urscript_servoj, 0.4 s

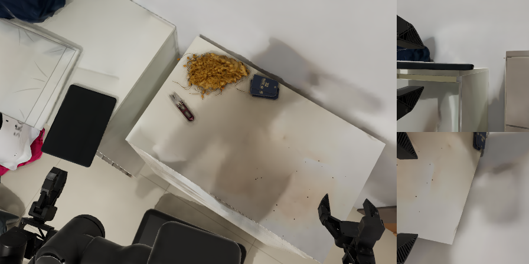R joints 21 -9 -30 -154 10 69 52, 377 -344 113, 79 19 -58, 25 -97 3, 103. L joints 54 22 26 -75 -70 -28 64, 127 494 -47, 100 7 0, 0 0 -100, 58. Camera 150 10 1200, 21 9 -97, 38 -93 0
servoj([0.3714, -0.1645, -0.5270, -2.6807, 0.1665, 1.1983, 0.9081]) # right
rq_move(0) # right
servoj([0.9399, 0.3822, 0.4491, -1.3158, -1.2135, -0.4833, 1.1099]) # left
rq_move(111) # left

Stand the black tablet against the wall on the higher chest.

servoj([0.8851, 0.3999, 0.4520, -1.3537, -1.1852, -0.4741, 1.0063]) # left
rq_move(132) # left
